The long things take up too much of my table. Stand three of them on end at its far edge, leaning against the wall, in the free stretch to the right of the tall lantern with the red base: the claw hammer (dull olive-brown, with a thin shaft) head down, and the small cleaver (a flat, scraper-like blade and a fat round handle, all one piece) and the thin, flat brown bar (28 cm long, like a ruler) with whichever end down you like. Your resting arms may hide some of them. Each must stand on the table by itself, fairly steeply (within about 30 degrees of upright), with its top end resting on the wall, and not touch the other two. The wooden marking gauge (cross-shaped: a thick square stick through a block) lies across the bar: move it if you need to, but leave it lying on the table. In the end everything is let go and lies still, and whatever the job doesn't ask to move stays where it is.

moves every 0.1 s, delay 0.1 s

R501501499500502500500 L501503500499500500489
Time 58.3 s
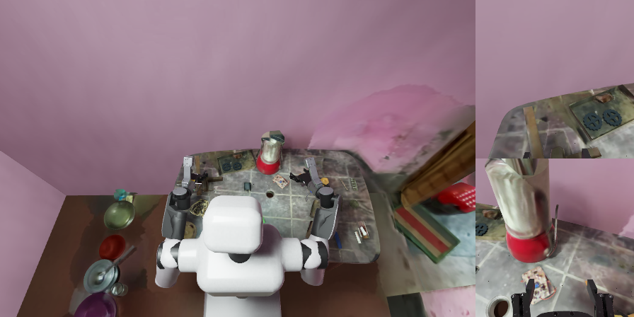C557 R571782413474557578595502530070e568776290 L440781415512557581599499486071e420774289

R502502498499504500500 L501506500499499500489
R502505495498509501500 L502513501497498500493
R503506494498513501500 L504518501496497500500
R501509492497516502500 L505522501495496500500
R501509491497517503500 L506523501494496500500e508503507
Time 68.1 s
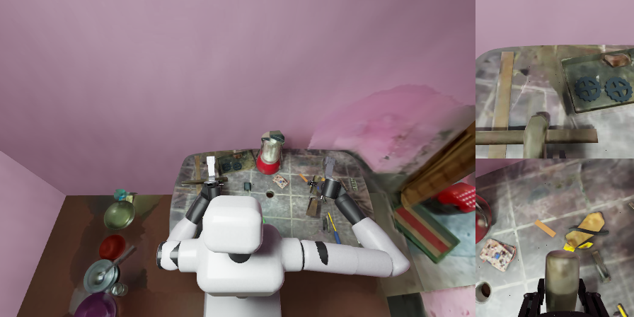C557 R592787397504588548594513468043e621722293 L459809414495582557600500509028e420773312

R494480528508497501490 L490498500500500500531
R497484520506498500490 L493499499500500500518
R497488521506499500490 L495500499500501499509
R494488528507498501490 L495500499
R492485530508497502490 L493499499
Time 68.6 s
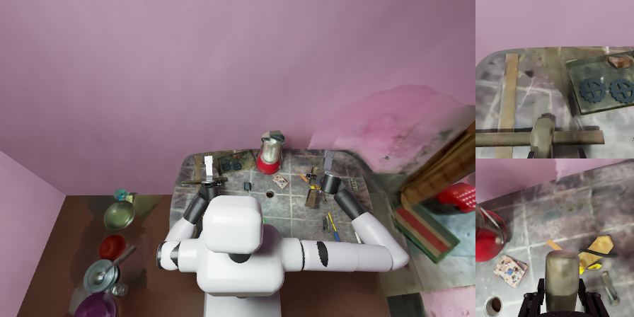C557 R590781409502582557595516474043e620723298 L455808415495582558600500509059e418772311

R492486533509497502490 L494499499
R492491535509497501490 L493499499
R492494530507498502490 L493500499
R491494530508497502490 L494500499
R492493534510497501490 L494501498
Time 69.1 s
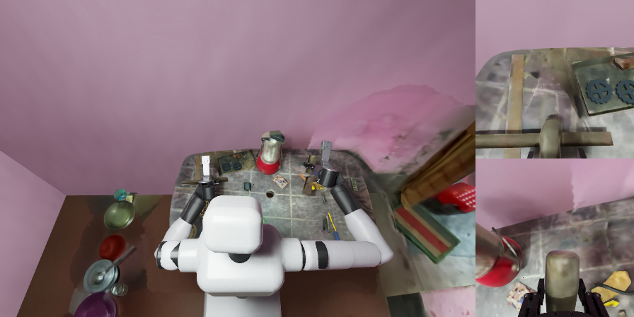C557 R588776425498572569596520482043e616734304 L453808415495582558600500509059e416772310

R492496526507498502490 L495501498
R492495527508497502490 L497507499
R493494533510496501490 L499512499
R494497524507498502490 L498511499
R494497524507498502490 L498511498
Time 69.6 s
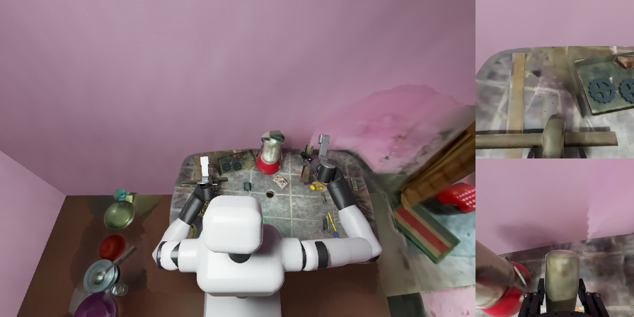C557 R585774439493561579597524490043e611741310 L452811414495582558600500508059e414771310

R493495530510497501490 L499512499
R491497533511496502490 L498515498
R491498532512496502490 L498514498
R492502529512496502490e484515512 L498512499
R491506527511496502490e483516512 L499510499
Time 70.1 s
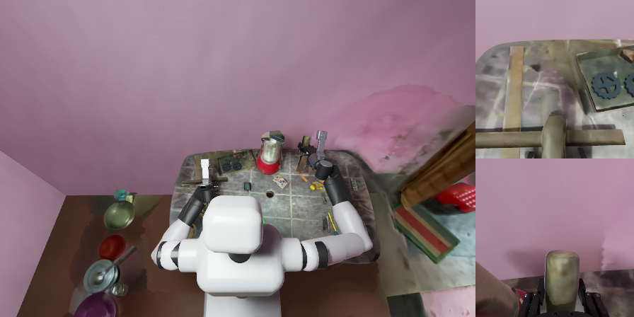C557 R583773453488546588597525500043e607745316 L451816415496581558600499508059e414771309

R491509524511497502490 L499508499
R491509523511497502490 L498506499
R491510520511496502490 L498505499
R492509520511496501490 L499503499
R493508518511496501490 L499502499
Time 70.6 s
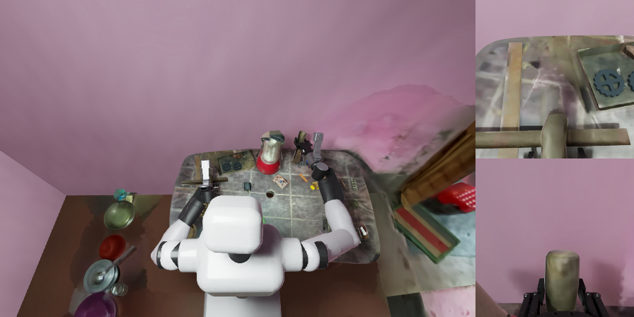C557 R579777466480524595596525514043e599751322 L451819415495582558600500508059e413771309

R493507517511496502490 L499501499
R496505510506498501490 L499501499
R496504509504499501490 L499501499499501500460
R495500510505498501490 L499501499499501500460
R495502509504499501490 L499501499500500500460
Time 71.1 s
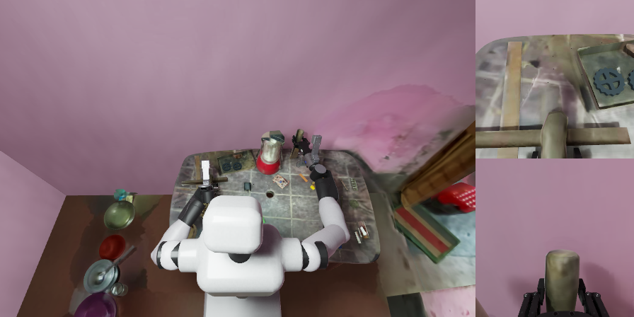C557 R577779471475511596595524521043e593754328 L451819414495582557600500508033e413771309

R497501508 L499501500500500500468
R496500507502499500490 L499500500500500500468
R496499507 L499501499500500500468
R496500507
R496500507
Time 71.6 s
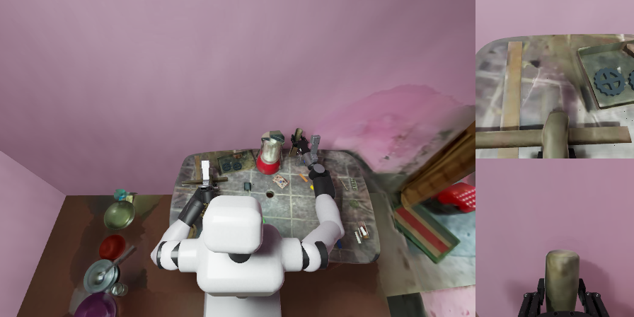C557 R577781474475509596595524522043e589754332 L451819414495582557600500508033e413771309

R496499506
R497499504
R497498503
R498498502
R498498502
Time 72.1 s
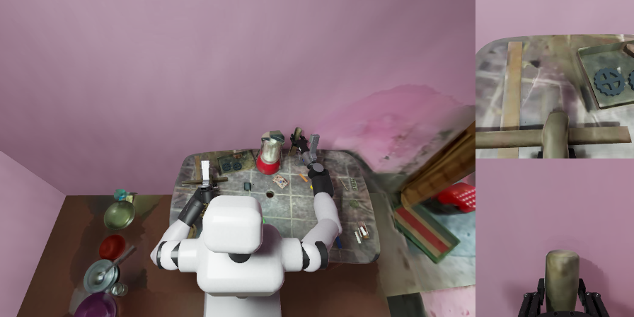C557 R576781476475509596595524522043e587754334 L451819414496582558600500508033e413771309

R498498501
R497498501
R497498501
R497498501
R498497501
R498497501
R498497501
R498497501
R498497501
R498498501
hold
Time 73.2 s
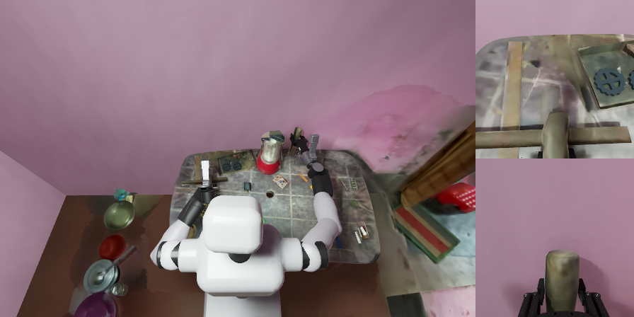C557 R576781476475509596594524523043e587753335 L451819414496582558600500508033e413771309

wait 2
R500502499
R500505499
R501507498
R500508498
R500507499
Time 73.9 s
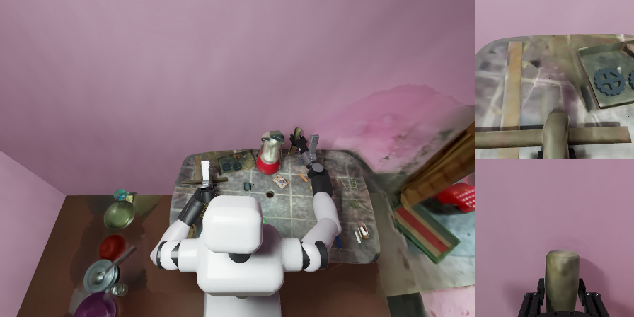C557 R576782476475508596595523523043e586754335 L451819414496582558600500508033e413771309

R500508499
R500506499
R500504500
R500504500
R500505500
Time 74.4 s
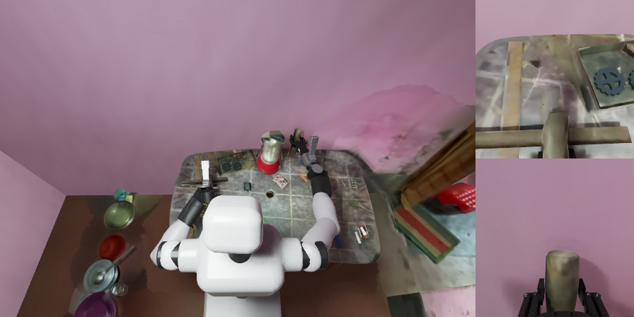C557 R576784476475508596594524523043e586754335 L451819414496582558600500508033e413771309

R500504500
R500504500
R500506499
R500507499
R500508499
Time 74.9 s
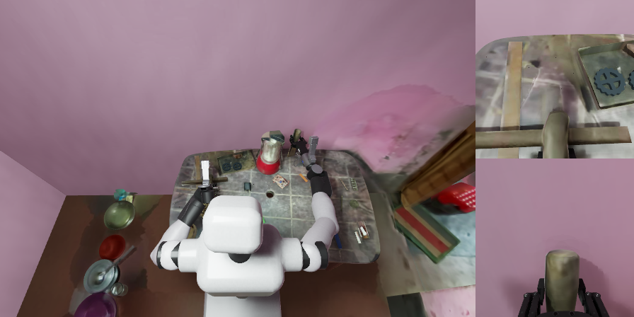C557 R576785476475507596594524523043e585754336 L451819414496582558600500508033e413771309

R500509499
R500500500500500500490
hold
hold
R501502499
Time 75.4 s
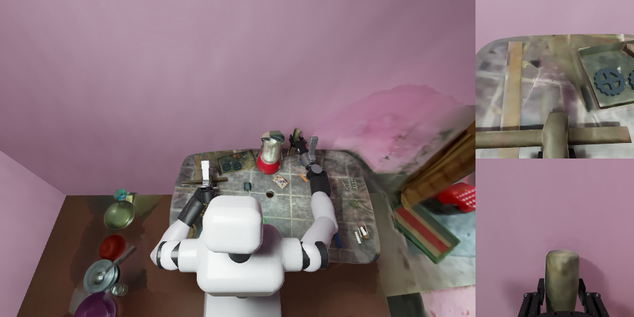C557 R575785476474507596594524523043e584754337 L451819414496582558600500508033e413771309

R501503499
R501502500
hold
R501501500500500500518
R501501500500500500518
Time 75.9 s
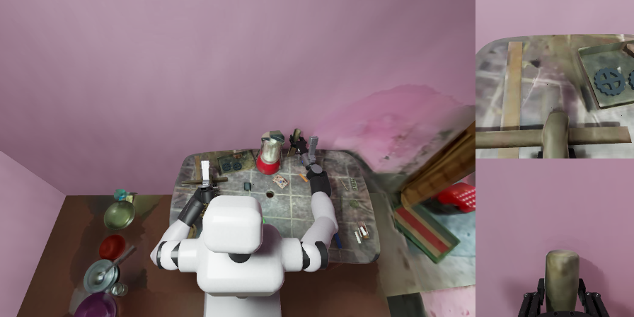C557 R576785476475507596594524523043e584754337 L451819414496582558600500508033e413771309

R501501500500500500516
hold
hold
hold
hold
hold
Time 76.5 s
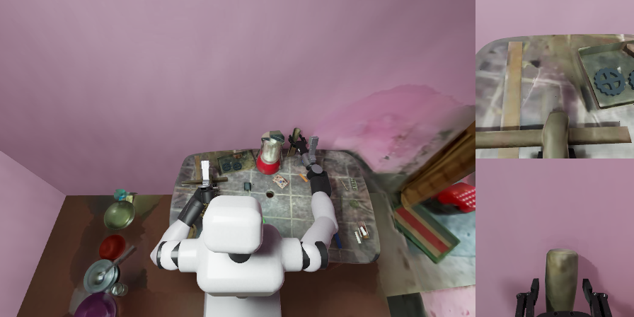C557 R576785476475507596594523523059e584754336 L451819414496582558600500508033e413771309

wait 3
R501500496 L501497500
R502499492 L501495500
R506500483 L504490500
R509501476499501501500 L508486500
R509504468496502502500 L516484503
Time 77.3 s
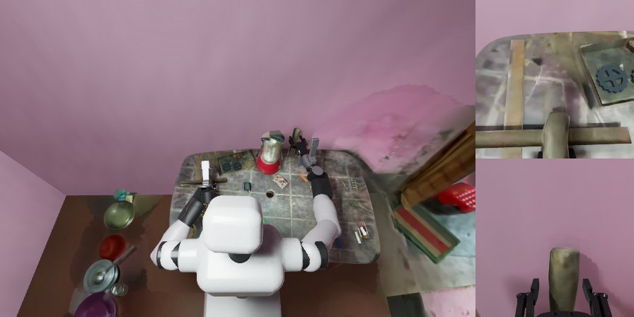C557 R576784472475506596594524523059e588755332 L451818413494582556600502508033e414771309

R507505462493504503500 L521485504
R503504474495502502500 L517488504
R500505473493503504500 L521492504
R501505468490506507500 L524494505501499499490
R500504472492504505500 L522494505e522506504
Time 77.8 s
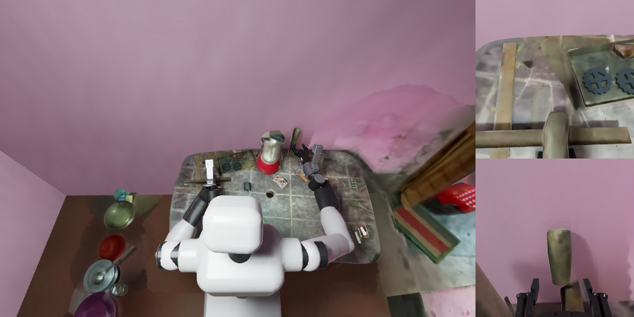C557 R578785458481515597593533513059e597757316 L457815413494582556600501509033e419773310

R499506471491504505500e507503473 L521494506e523506503
R500505467489506507500e507503469 L523496505
R499504472492505506500 L520496503
R499505471491505506500 L519494504501499499490
R499506466488506507500 L519494506
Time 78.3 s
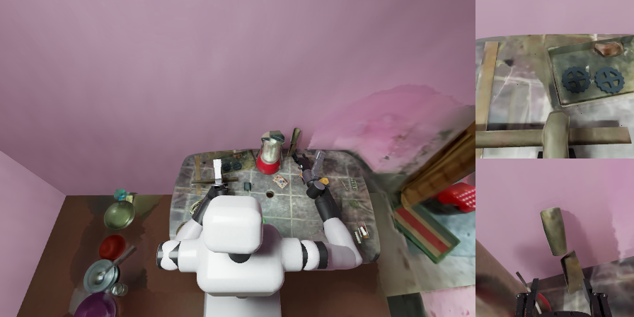C557 R578788443488530595589546497059e601757302 L467815413493583556600502510033e428775311

R498504473491504505500 L519495505
R495505473491505505500 L516495505e517502502
R492506467488507507500 L516495505502499499490e519502502
R491504473491504506500 L517496504
R487504475492504505500e494506485 L514497504
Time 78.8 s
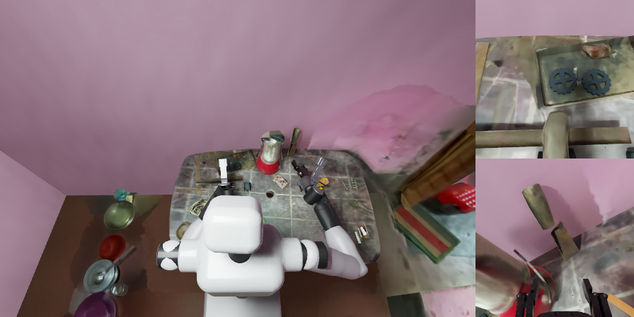C557 R575790430493544590582554480059e602756294 L474815414493582557599501510033e435775312

R484506471490506506500e490510485 L513497505
R479504472491505507500 L513496506
R479504473491505507476 L511497506
R477505472491505507476 L510498506
R476505473491505507484 L510498506501499499490
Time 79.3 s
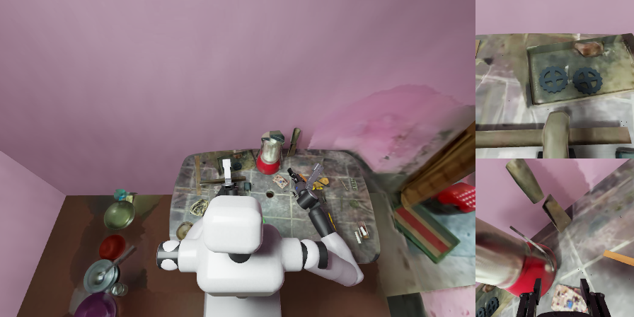C557 R566793416496558581572558462039e597760288 L479817414493582556599501511033e438775313

R475505473490505507500 L509498505
R473505472490505507500 L508498505
R474505473491505507500 L506498505
R473505472491505508500e480513493 L506498505
R473506471490505508500e479513494 L505497505
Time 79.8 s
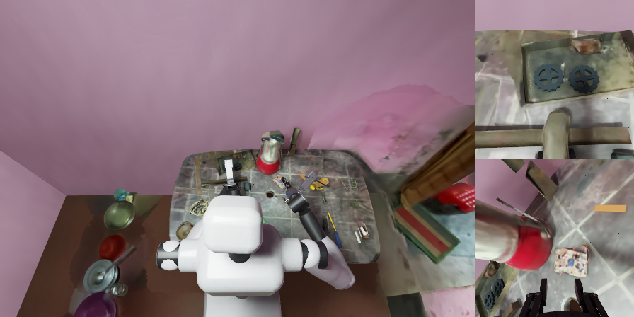C557 R556795405497569572561558447036e591765286 L481819414493583556599501512033e439775314

R474505473490505507500 L504497504
R475505473490505507500 L504498503
R473503473490506508500 L504498503
R476503476491505507500 L503499503
R475503476491505508500 L503499502
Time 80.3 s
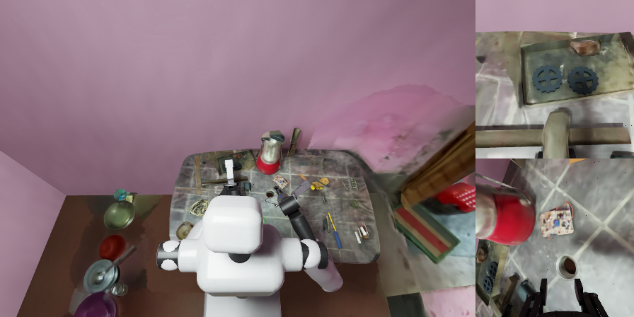C557 R542799390494581558546554429036e586768288 L481819415493582557599501512033e440775314

R475504473489506508500e564459548 L503499502
R485502479492503503500e559458549 L503499502
R490501482492503502500 L503499502
R480503476489505507500 L503499501
R485501483492504504500e513481528 L503499501
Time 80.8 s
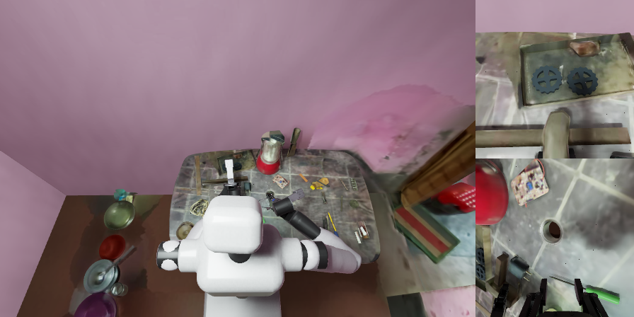C557 R530802378486589543528545415036e601757302 L481819415493582557599501512032e439775315

R485501483492504505500e507485525 L503499501
R480502478489506507500 L503499501e496499504
R487501485493504505500 L503499501e496499504
R485502484492504506500 L502499501
R481504477488507508500e494504505 L501499501
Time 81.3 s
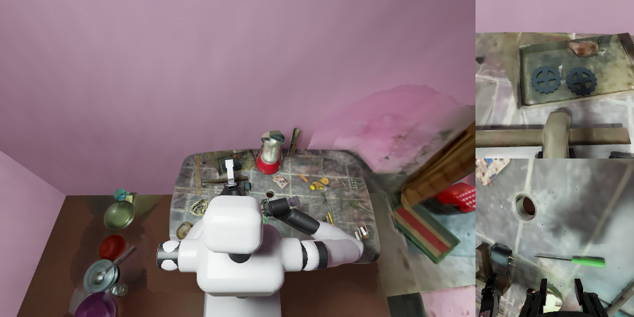C557 R523803370480593531516534407036e602754309 L482819415493582557599500511032e439775315

R479506474487507508500e493507502
R481507477490505506500
R483509476492504505500
R485511476493503505500
R486512477494503504500
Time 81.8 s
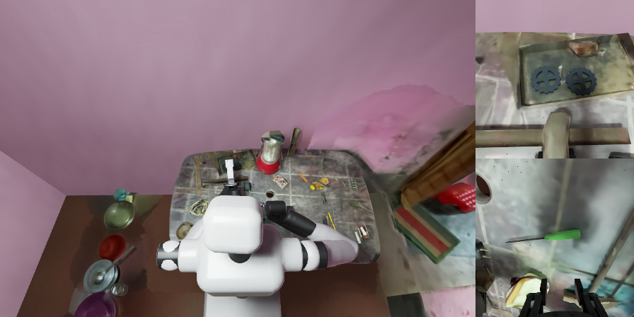C557 R514806360472594519504521402036e599757309 L482819416493582557599500512032e439775315

R487511478494503503500
R488510480495502503500
R490509482495502503500
R491509483494502503500
R492507486495502503500e492510485
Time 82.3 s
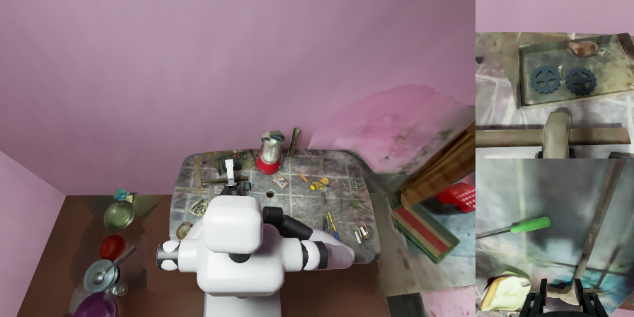C557 R507811351466593512498512401036e596761303 L482819416493582557599500511032e439775316

R495504491497502502500e493508487
R496504491497502502500
R496504492497502502500
R496504493497501502500
R497503494496501502500
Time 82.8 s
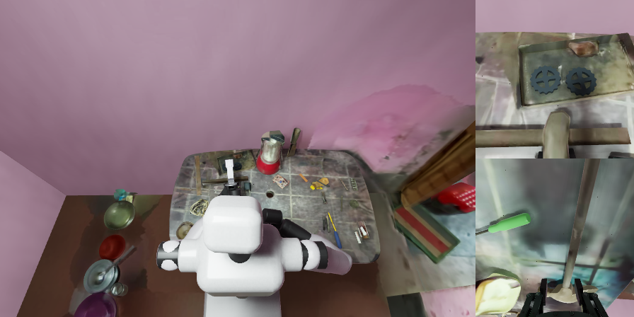C557 R505812348464593509495508400036e593764299 L482819416493582557599500511032e439775316

R497503494496502502500
R498503495497502502500e494505489
R498502495497502502500e493505488
R498502495496502502500
R498502496497501501500
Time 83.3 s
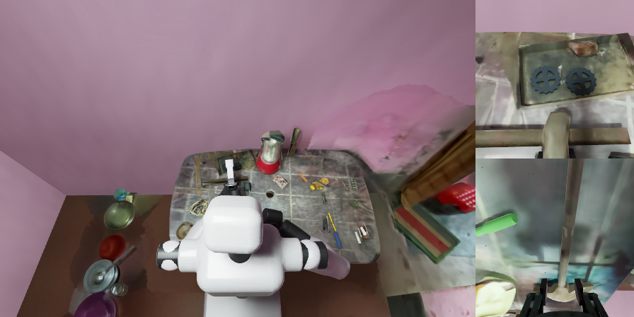C557 R504814346460592505491502400036e591766295 L482819416493582557599500511032e439775316

R499501497
R500501498
R500501498e498502495
hold
R500500498
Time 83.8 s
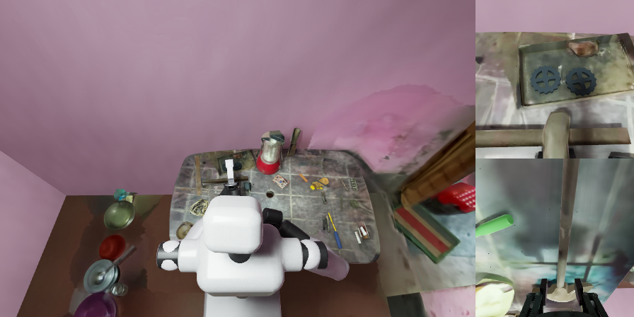C557 R503814345460592504491501400036e590766294 L482819416493582557599500511032e439775316

hold
hold
R500503498
R500505498499500501500
R500507499
R501505499
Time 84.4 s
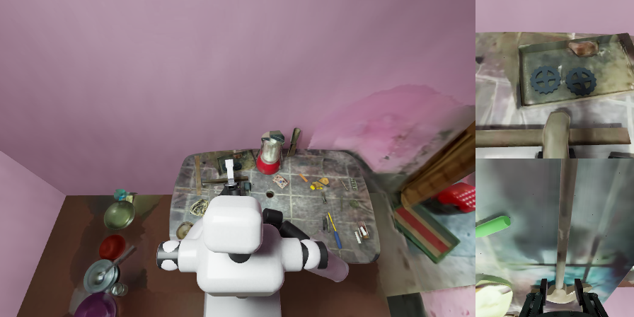C557 R503815345459591504491500400036e590767293 L482819416493582557599500511032e439775316

R500505499
R500505499
R500507499
R500504499
R500504498
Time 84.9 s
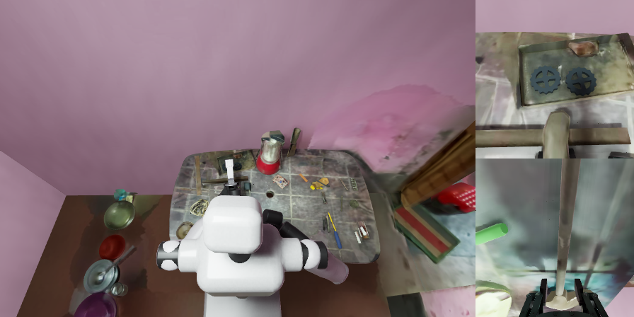C557 R504818345459591504491500400036e589767291 L482819416493582557599500511032e439775316

R500505499e495503491
R500507498e494503490
R499505498
R500504499499501500500
R500504500
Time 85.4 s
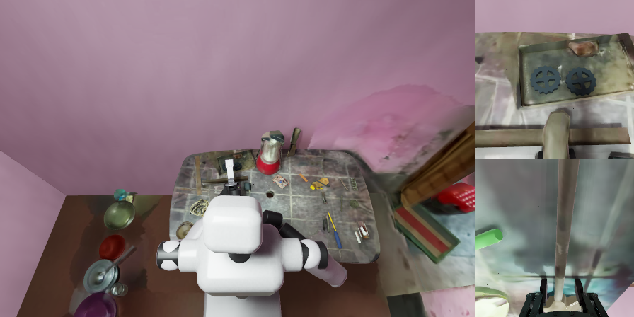C557 R503820345459591503491500400036e587768289 L482819416493582557599500511032e439775316

R500504500
R500504499
R500503499
R500503499
R500503499
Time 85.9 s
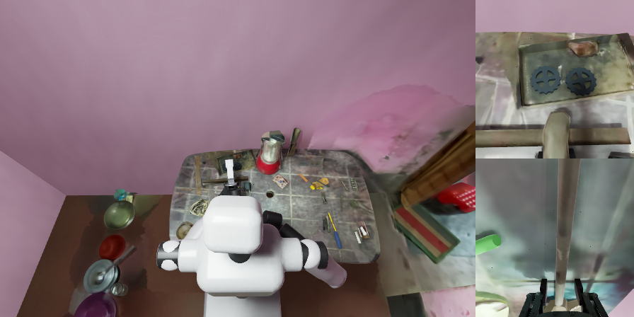C557 R504822345459591504490500400036e587768288 L482819416493582557599500511032e439775316

R500503499
R500503499
R500500500
hold
hold
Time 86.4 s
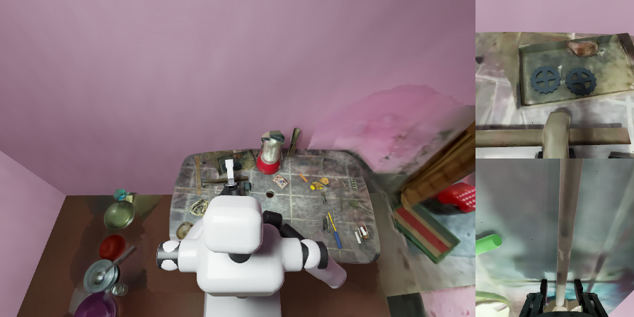C557 R503822345459591504490500400036e587768288 L482819416493582557599500511032e438775316

hold
hold
R500500500500500500464 L500500500500500500519
R500500500501500500464 L500500500500500500519
R500500500501500500476 L500500500500500500517
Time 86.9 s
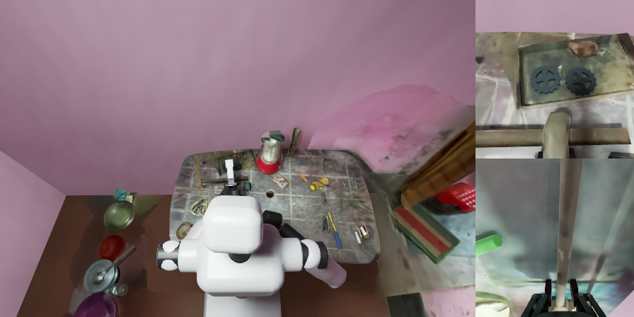C557 R503822345459591504490500401012e587768288 L482819416493582557599500511047e438775316

R499500499500500500488
R499500499500500500488
R500500499500500500488
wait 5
R501496502501499500490 L500496499
R502492504501498499490 L500492499
R506483511503496498490 L500485499
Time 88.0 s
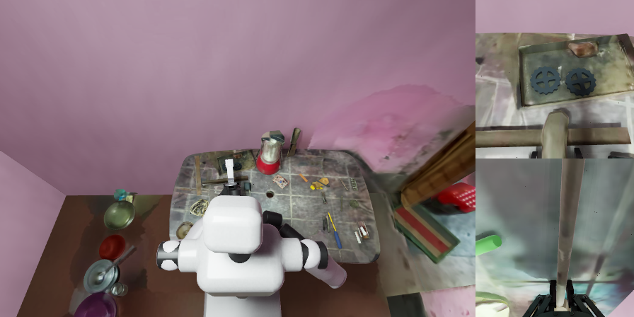C557 R504821345460592503491500400012e588767291 L482818416493582557599500511050e439775316

R509475518505495497490 L500479498
R515473524507494496490 L495478499
R519475527508492495490 L491481501499500499500
R518481524507493496490 L490487501
R521484525507493495490 L484491504498499500500
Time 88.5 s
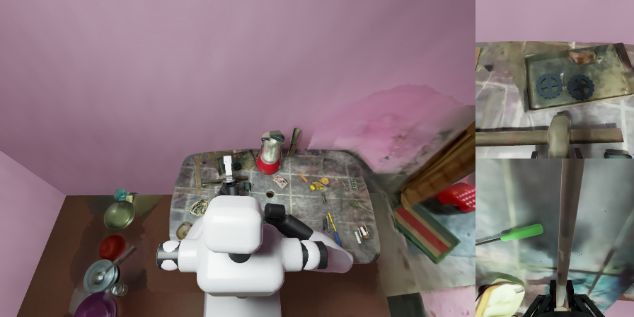C557 R510812352465594506501507400012e595762301 L480810415494583556599500511050e439775316

R524486524507491494490 L480494505497500500500
R527486527509491494490 L476494507498499500500
R527486526509491494490 L473496507498499500500
R528487526508491494490 L472498508497499500500
R529487528509491494490 L471498508497499500500e480494511
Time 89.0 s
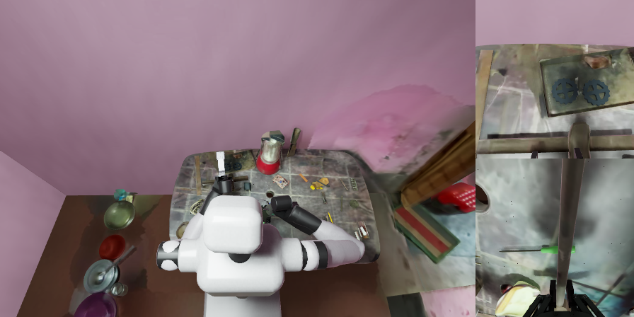C557 R523806362473596512518517403012e604752309 L470808418495585552599499511050e437774318

R530487528508492494490 L472499508497499500500e476493512
R530487528508492494490 L470499508497499501500
R529487528509491493490 L473500507496500501500
R529487528509491493490 L474500507497499500500
R530487528509492494490 L475500507497499500500e475489511
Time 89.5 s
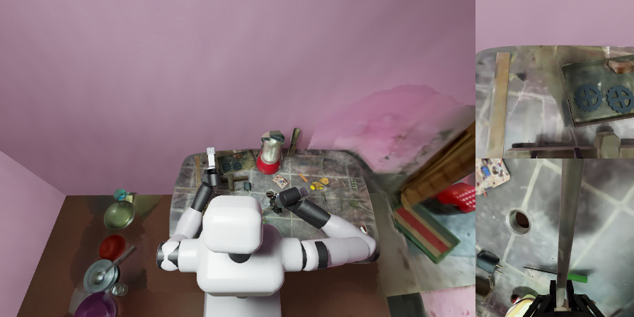C557 R537801373481596520537525410012e611742310 L459808421495588546599499511050e429771322

R530487528508492494490 L476500506496499500500e471487513
R530488527508492494490 L473498507497499502500
R529487528508492494490 L477499506497500501500
R530486527508492494490 L479500505497500500500
R530486528508492494490 L479500505496499500500e477484511
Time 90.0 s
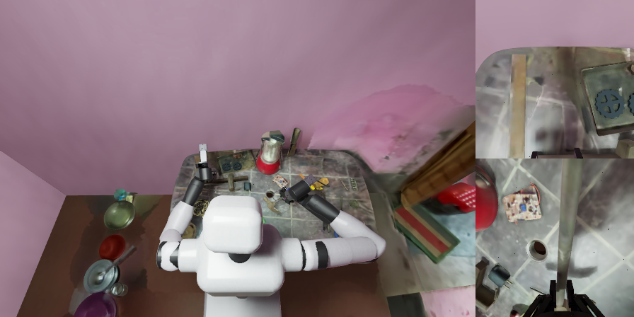C557 R553796386488595530555531423012e615734308 L448808424496591540599499512050e419766328

R530487528508492494490e505490494 L481500505496499500500e474481513
R530487528509492494490e505492494 L478499506496500502500
R528490528508493495490 L482502503495500500500
R528492528506493495490 L484504502494499500500
R526492529506494495490 L484504502493499500500e483480514
